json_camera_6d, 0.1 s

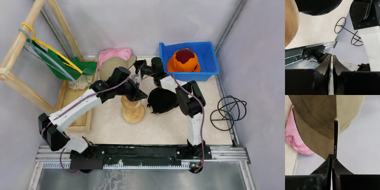R -57 -204 1005, -91 -27 32, -11 -59 -80, 0. L 10 1 820, 67 3 75, 53 -72 -45, 0. Camera 983, -2 -50 -87
{"right": {"position": [-0.057, -0.204, 1.005], "rotation": [-0.401, 0.765, -0.504, -0.111, -0.586, -0.803], "gripper": 0.000}, "left": {"position": [0.010, 0.001, 0.820], "rotation": [-0.521, -0.697, 0.492, 0.534, -0.716, -0.449], "gripper": 0.000}}

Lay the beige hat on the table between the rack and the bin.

{"right": {"position": [-0.088, -0.197, 1.033], "rotation": [-0.382, 0.762, -0.523, -0.148, -0.609, -0.779], "gripper": 0.000}, "left": {"position": [0.010, 0.001, 0.820], "rotation": [-0.521, -0.697, 0.492, 0.533, -0.716, -0.451], "gripper": 0.000}}
